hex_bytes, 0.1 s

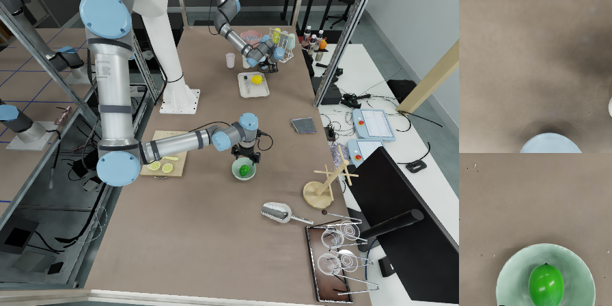R 61 890 548, 0 100 0, 91 0 -40, 88. L 271 975 1553, -19 71 67, -96 0 -27, 64. Camera 1009, -2 83 56, 100 3 0

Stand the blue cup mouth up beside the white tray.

8008008008008008000008008008007F57FC7F104F
